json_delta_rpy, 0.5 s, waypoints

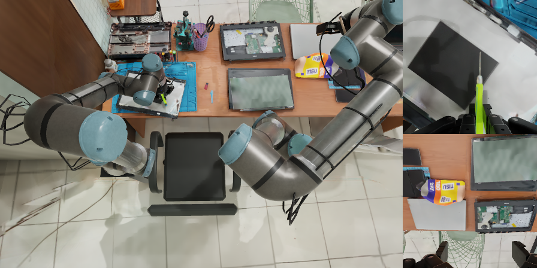R 374 -464 442, 50 -2 -87, 0 100 -3, 87. L 313 192 47, -1 1 -100, 40 -92 -1, 14. Camera -208 4 1136, 29 0 -96, -1 -100 0

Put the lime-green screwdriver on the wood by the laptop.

{"left": {"position": {"x": 0.0, "y": 0.0, "z": 12.0}, "rotation": {"roll": -0.2, "pitch": -0.2, "yaw": 0.6}, "grip": 0.00}}
